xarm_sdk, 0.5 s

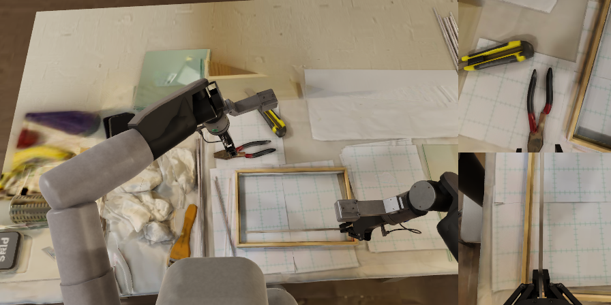R 249 -303 71, 1 45 -89, 100 -1 1, 5. L 499 -27 84, 11 -19 -98, -96 -29 -5, 48. Camera 8 -13 1038, 44 -1 -90, -5 -100 -1
right.set_servo_cartesian([249.0, -302.8, 70.9, 179.5, -27.0, 89.8])
right.set_gripper_position(57)
left.set_servo_cartesian([499.4, -26.9, 83.9, -177.0, -12.2, -73.6])
left.set_gripper_position(577)

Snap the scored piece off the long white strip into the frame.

right.set_servo_cartesian([246.7, -288.1, 41.0, 179.8, -28.6, 90.1])
right.set_gripper_position(0)
left.set_servo_cartesian([499.7, -27.0, 84.2, -177.0, -12.2, -73.7])
left.set_gripper_position(578)
